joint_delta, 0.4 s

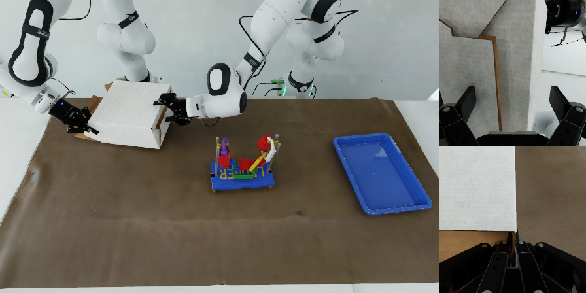R joints -17 -6 -20 -144 47 112 -143, 396 -500 73, 20 71 -68, 97 -21 6, 4. L joints -42 22 -16 -110 -93 137 36, 344 -246 128, -23 -90 -38, -9 -37 93, 87. Camera 1041 -46 876, -58 3 -82, 2 100 2

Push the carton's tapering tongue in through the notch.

R502498502497500497505496 L478563486565462524532501
